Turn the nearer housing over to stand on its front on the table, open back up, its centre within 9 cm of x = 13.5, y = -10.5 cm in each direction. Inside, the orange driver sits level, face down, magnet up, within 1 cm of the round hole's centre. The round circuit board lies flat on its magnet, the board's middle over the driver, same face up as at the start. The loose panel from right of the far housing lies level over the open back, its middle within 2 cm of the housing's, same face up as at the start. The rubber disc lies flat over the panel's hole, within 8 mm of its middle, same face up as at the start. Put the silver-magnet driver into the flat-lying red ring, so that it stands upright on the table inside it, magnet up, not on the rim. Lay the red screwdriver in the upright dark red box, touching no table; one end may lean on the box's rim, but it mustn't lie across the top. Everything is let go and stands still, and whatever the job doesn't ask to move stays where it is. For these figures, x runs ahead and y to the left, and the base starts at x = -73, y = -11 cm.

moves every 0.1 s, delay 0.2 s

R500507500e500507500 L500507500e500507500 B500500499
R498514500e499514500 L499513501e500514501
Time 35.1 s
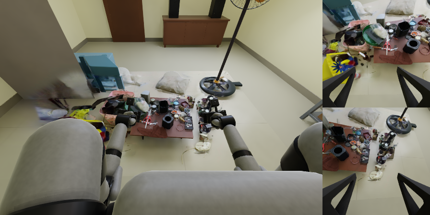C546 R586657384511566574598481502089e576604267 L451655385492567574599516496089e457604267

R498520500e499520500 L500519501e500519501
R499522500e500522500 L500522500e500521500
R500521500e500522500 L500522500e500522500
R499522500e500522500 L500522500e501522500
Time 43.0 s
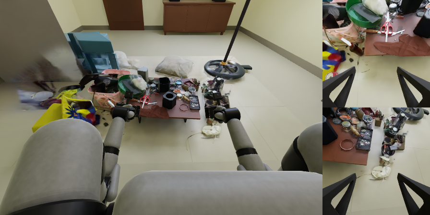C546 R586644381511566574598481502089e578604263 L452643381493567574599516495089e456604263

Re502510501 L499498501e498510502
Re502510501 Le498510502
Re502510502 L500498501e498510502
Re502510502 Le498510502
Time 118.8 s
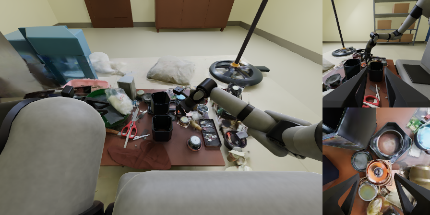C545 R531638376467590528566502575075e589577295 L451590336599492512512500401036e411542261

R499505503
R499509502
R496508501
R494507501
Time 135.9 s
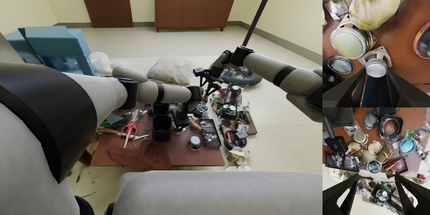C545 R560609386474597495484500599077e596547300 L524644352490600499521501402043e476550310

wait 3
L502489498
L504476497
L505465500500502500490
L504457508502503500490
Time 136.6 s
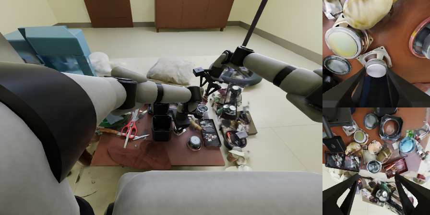C545 R560609386474597495484500599077e596546300 L524643349491599496521498402043e475549310

Re498493501 L502462507
R496508498501495498500e496494502 L500464505502502501490
R492513498502490496500 L498462503501503501490
R489517497503489495500 L498462505502504500490e499463494
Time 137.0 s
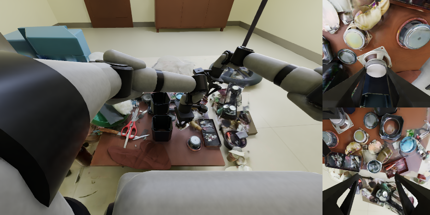C545 R561609386475597495483500599077e596546300 L526630349491600497517499402043e474540310

R489519496503489495500 L489465504502504500490e492462492
R490520496503488495500 L480466501503506501490
R489519496502490496500 L478472500502505502490
R488520495501490496500 L471484499501503501490
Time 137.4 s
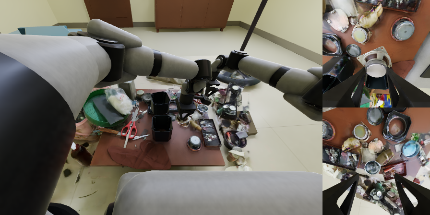C545 R558614386482598497468498595077e594546301 L525616349492600498511499401043e471528308

R489521495502489495500 L466495496501504501490
R491520496502489495500 L462500495501503501490
R490521495502489495500e492503504 L465505497502503501490
R491521496503489495500 L468508500503504501490
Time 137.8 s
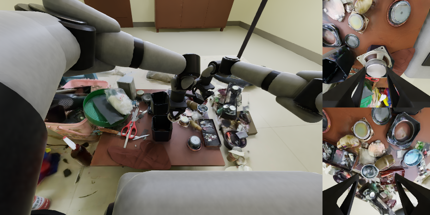C545 R554620385489599498454497589077e592548302 L514612345492600498506498400043e462520304

R491518496502490496500 L469512499502504501490
R494510498501494498500 L481505503503502501490
R493514497502493497500 L493499506503501501490
R493518496502490495500 L499498506
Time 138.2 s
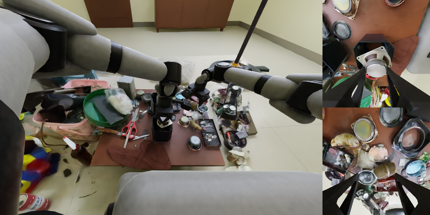C545 R550627383495600500442497581077e589550304 L502616342491600497502497400043e454518300

R490519495502490496500 L501498505
R493512497501494498500 L501498505
R496511497500495498500 L500498505
R497511497501495497500 L500498504
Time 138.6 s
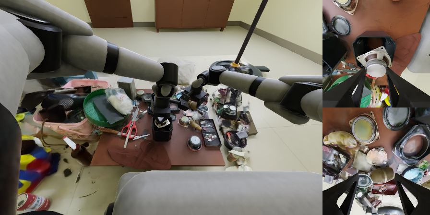C545 R547631383500600503433498574077e587551304 L500616343491600498502498400043e452518299

R495511497501495498500 L500498503
R495511496500495498500
R494510497501495498500
R495511497501495498500
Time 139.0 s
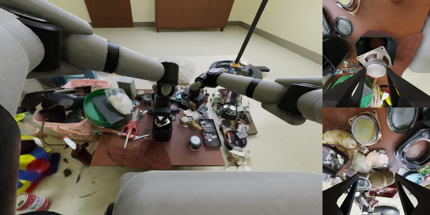C545 R547634383503600505429499570077e586552305 L500615344491600499501500400043e453518299

R496511496500495498500
R497508497
R499505498
R500504498
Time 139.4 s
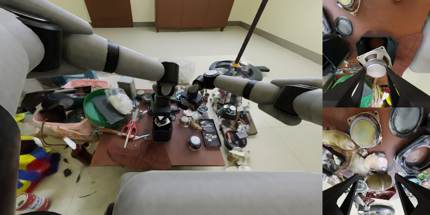C545 R545636382506600506425500566077e584553305 L500615344490600500501500400043e453518299

R500504498
R500504498
R500504498
R501503499
R500502499
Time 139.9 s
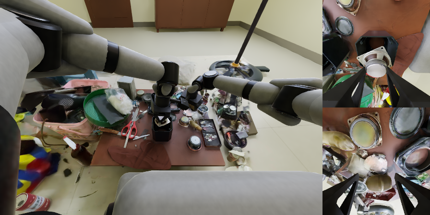C545 R545637382506600506424500565077e584553305 L500615344490600500501500400043e453518299

hold
hold
hold
hold
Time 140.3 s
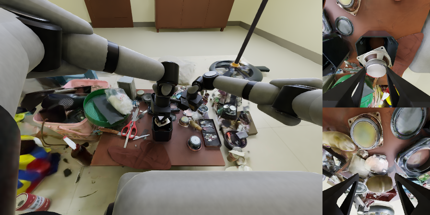C545 R545637382506600506424501565077e584554305 L500615344490600500501500400043e453518299

L502505499
L504508499500502500490
L504520498
L500530499
L497534497
L498529498
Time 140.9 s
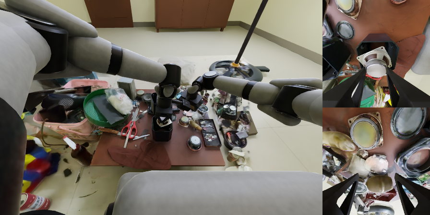C545 R545637382506600506424501565077e584554305 L502618344491600501499501400043e454520301

L500523500
L499514500
L499512499
L499513500
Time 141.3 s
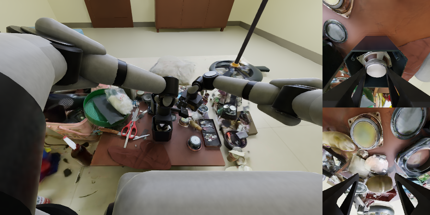C545 R545638382506600506424501565077e584554305 L502628344491600500499500400043e455527303

L498514499
L498513499
L498511500
L499511499
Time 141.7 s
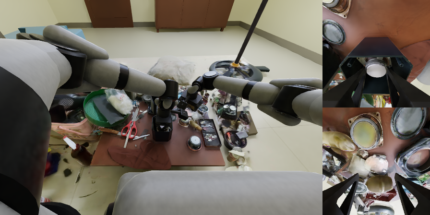C545 R545638382506600506424501565077e584554305 L502632344491600500499500400043e455529304

L498511499
L498510499
L498506500
L498504500
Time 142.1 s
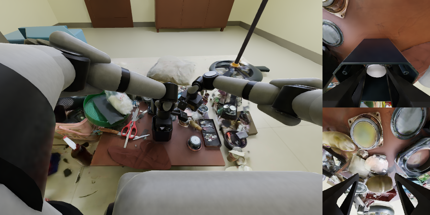C545 R545638382506600506424501565077e584554305 L502634344491600500499500400043e455531304

L498504500500499500514
L498503500500499500506
L498503499
L499503499
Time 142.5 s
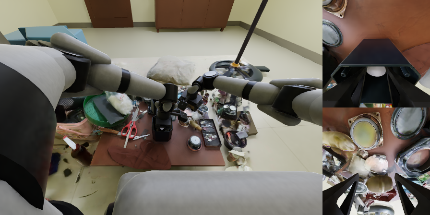C545 R545638382506600506424501565077e584554305 L502635344491600500499500400048e455532305

L499503499
L499502499
hold
hold
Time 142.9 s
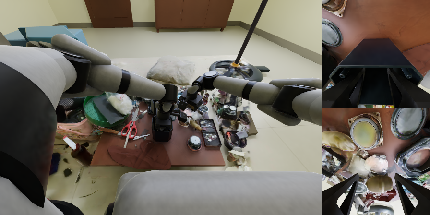C545 R545638382506600506424501565077e584554305 L502635344491600500499500400049e455531304

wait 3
R500511499 L500486500
R499521497500501500500 L500471500
R499528496 L499461500
R499529497 L498460501
R499518500 L486471504500502498500
R497508500 L473482506499506496500
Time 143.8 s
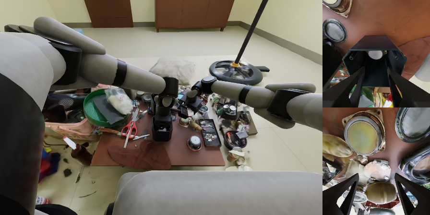C545 R545645381506600506425501566077e582557305 L501626343490600501498500400049e454525302

R497503502 L464488508499505496500
R499503501 L462490506499505497528
R498503500 L466489506499507496528
R499503500 L467489506499506496515
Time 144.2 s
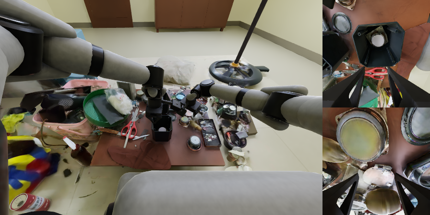C545 R545648381507600506424501566077e581559306 L492618346497600500492500400055e447517295

R499502500500500501475 L465489507499505496500
R499503500500500501475 L461489508499505497500
R499503499500500500487 L461489508499505497500e480499480
R499503499500500500493 L462489507499505497500e481502482
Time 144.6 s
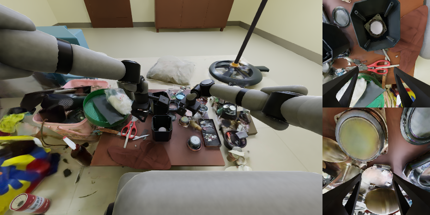C545 R545648381506600506424501566063e581559306 L481614348505600498481499402075e439513287

R499502500500500500493 L465490507499505496500
R499502500500500500493 L467492506499504496500
R499503499 L478495504499503498500
R500503499 L482496503499502499500
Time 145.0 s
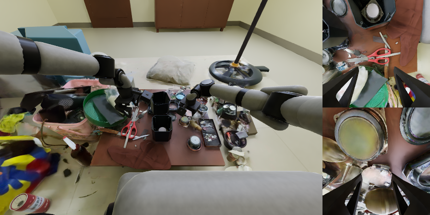C545 R545648381506600506424501565060e581559306 L467610350510599496473499404075e432513281

R499503499 L484495503499503498500
R499503499 L484495504500503498500
R500503499 L483496503
R500503499 L487498501499502500500
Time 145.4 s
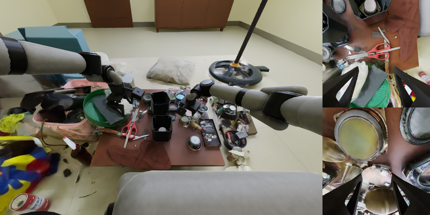C545 R545648381506600506424501565060e580559306 L461608352514599495469500405075e430513279

R500503499 L490497502
R500502499 L490497502500501500500
R500503499 L490498501500501500500
R499503499 L490498502499502500500
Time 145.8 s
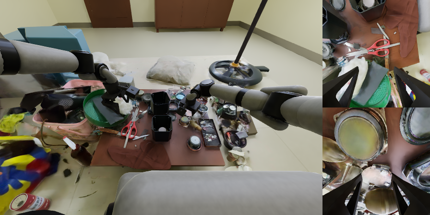C545 R545648381506600506424501565060e580559306 L457607353515599495467500406075e429514278

R499502499 L490498502
R500503499 L494498501
R499502499 L497499500
R499503499 L498499500
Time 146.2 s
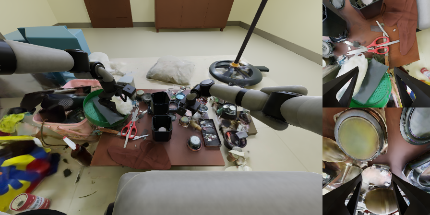C545 R545648381506600506424501565060e580559306 L454607353515599494465500406075e429514278

R500502499 L498499500
R500503499 L498500500
R500503499 L498499500
R500503499
R500502499
R500503499
R500502499
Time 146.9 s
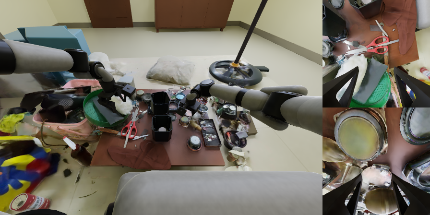C545 R545648381506600506424501565060e581559306 L454606353515599493465499406075e429514277

R496493494
R492484490
R490466489500503501490
R496451493500508500490
R493449491500514500490
R486456486500517500490
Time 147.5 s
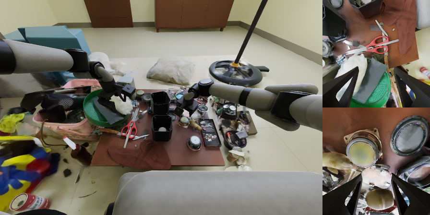C545 R539641376504600505426500567060e585556304 L454606353515599493465499406075e429514277

R480466478499517501490
R480470477498518501490
R481478477498517501490
R479482478499516501490
